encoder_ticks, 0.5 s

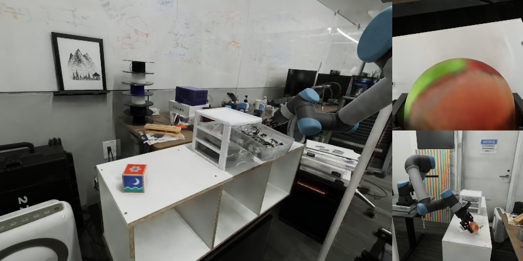R joints -221 -39 84 -174 -70 -24, 772 -372 347, 67 -12 -74, -17 -98 0, 70. Camera 250 544 654, 72 -60 -34, -61 -78 8
-461,1605,3005,72,1252,1780,70

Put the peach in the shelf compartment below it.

-516,1394,3174,218,1259,1684,30
